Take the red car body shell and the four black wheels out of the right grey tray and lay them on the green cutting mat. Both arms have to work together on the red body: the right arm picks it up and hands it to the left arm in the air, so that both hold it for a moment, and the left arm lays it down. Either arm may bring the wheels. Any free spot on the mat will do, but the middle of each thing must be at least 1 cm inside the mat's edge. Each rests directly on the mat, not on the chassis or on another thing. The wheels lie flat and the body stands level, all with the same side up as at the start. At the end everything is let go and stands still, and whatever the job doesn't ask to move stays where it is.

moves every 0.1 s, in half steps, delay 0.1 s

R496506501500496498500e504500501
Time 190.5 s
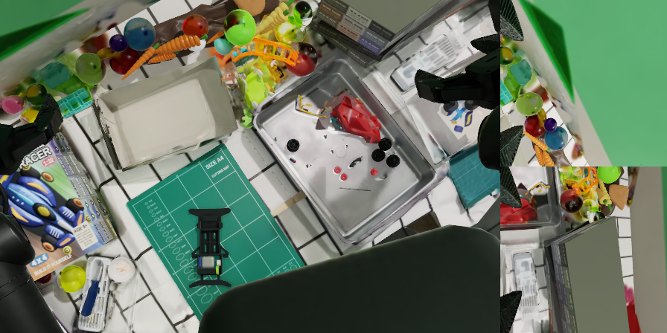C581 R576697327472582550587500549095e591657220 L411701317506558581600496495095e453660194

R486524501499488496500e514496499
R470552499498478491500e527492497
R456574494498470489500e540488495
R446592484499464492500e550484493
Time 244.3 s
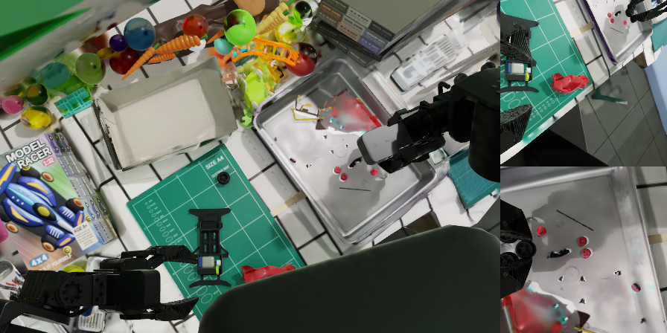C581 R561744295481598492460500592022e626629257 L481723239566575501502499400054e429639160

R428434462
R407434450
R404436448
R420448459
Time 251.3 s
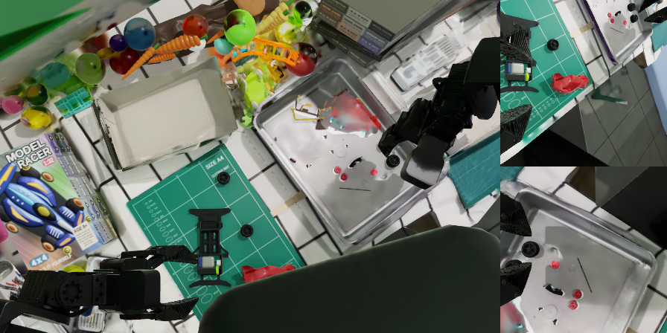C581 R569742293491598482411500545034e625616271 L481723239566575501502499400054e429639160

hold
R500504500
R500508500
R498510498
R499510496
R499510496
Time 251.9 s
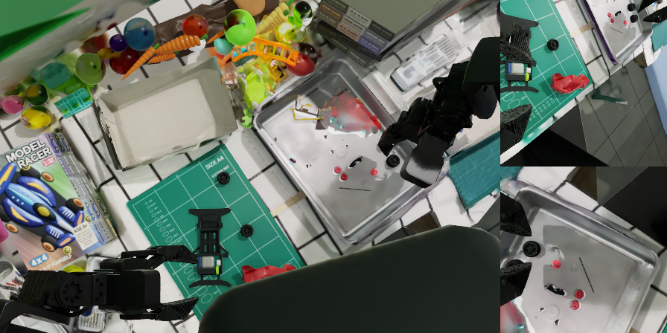C581 R569743293491598482411500545034e625617272 L481723239566575501502499400054e429639160

R498512498
R498512498
R499510496
R499510496
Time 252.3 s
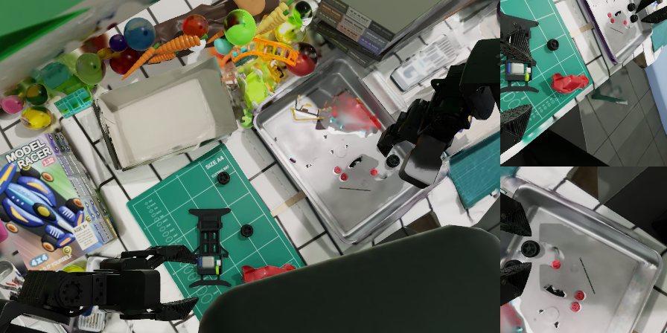C581 R569745293491598482411500545034e624618272 L481723239566575501502499400054e429639160

R499512496
R498512498
R499510496
R498510498
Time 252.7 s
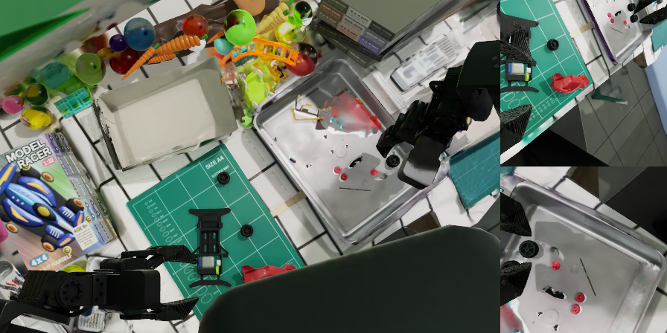C581 R569747293491598482411500545034e623619272 L481723239566575501502499400054e429639160

R499512496
R498512498
R499508496
R499504496
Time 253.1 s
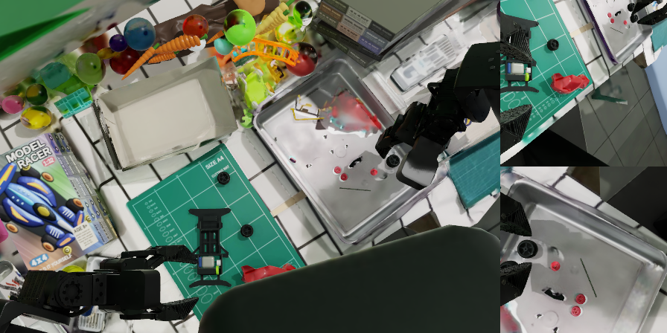C581 R569748293491598482411500545034e622620272 L481723239566575501502499400054e429639160

hold
hold
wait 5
R500500500500500500475
R500500500500500500475
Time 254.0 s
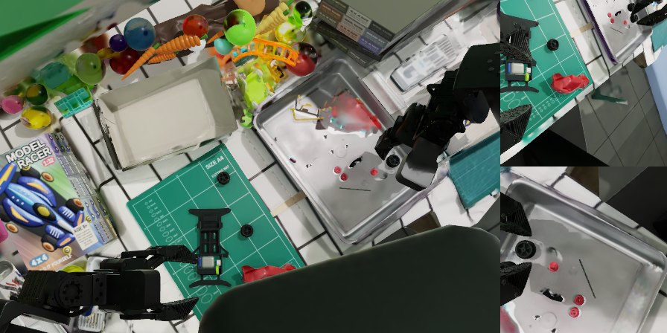C581 R569749292491598482411500545030e622620272 L481723239566575501502499400054e429639160

R500500500500500500480
R500500500500500500488
R500500500500500500488
R500500500500500500488
R492476499
R484452497500504500490
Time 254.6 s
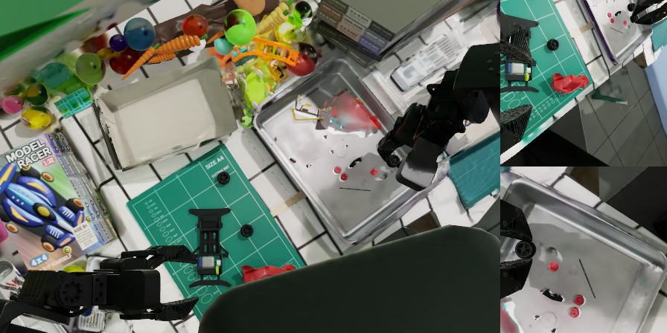C581 R569748291491598481410500544023e623619272 L481723239566575501502499400054e429639160

R456440496500512500490
R430440491502518500490
R412440482502520502490
R413442478500520502490
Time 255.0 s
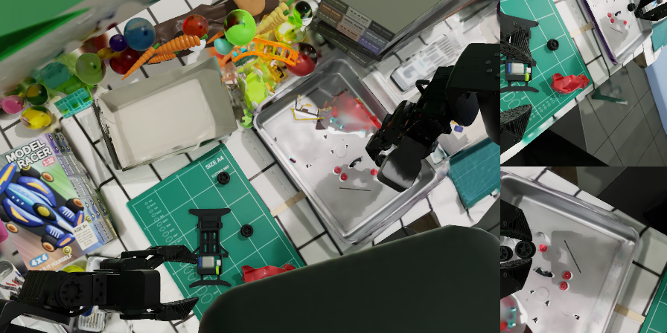C581 R557736290489598484416500555023e624618272 L481723239566575501502499400054e429639160

R413444476500520502490
R409444477500518502490
R427454478498514502490
R442464485499510504490
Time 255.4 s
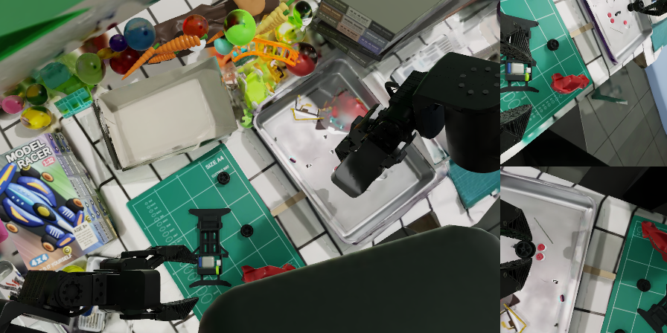C581 R542726286487598485425500566023e622619272 L481723239566575501502499400054e429639160

R471482493
R489492496
hold
hold
